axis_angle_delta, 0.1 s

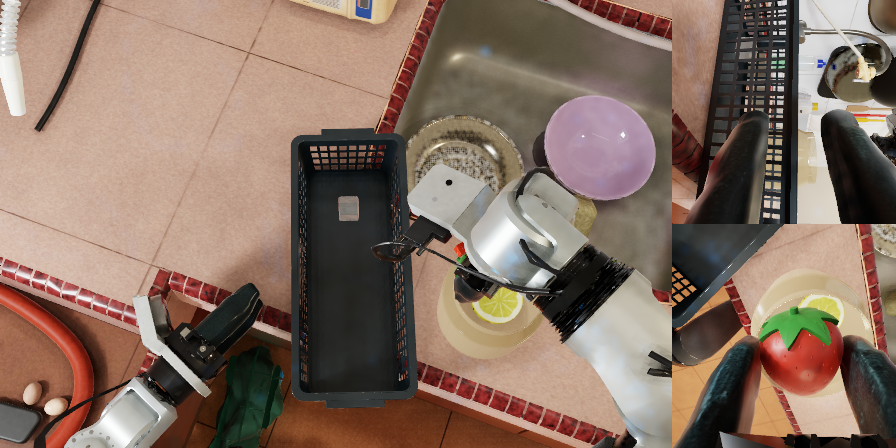R 288 -131 163, 3 6 -100, 78 -63 -1, 39. L 275 99 73, 74 -67 -2, 1 -1 100, 28. Camera 76 5 922, 32 1 -95, 2 -100 0

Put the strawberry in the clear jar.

right position: -0.1 -1.4 0.1; rotation: -0.98 0.20 -0.08 1.0; gripper: 3.2
left position: 0.0 0.0 0.0; rotation: -0.96 -0.22 -0.16 0.1; gripper: 2.8
